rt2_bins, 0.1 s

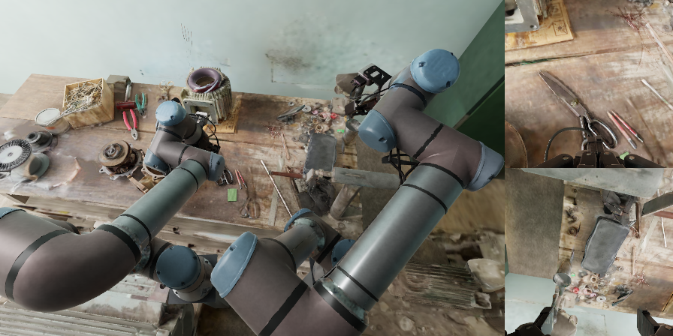R 367 -308 424, 48 -2 -87, 0 100 -2, 87. L 419 182 170, 19 -23 -96, -39 -91 14, 2. Camera -160 26 1009, 52 0 -85, -3 -100 -2

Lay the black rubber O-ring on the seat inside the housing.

0 128 128 128 128 128 128 0 132 150 128 124 130 137 254
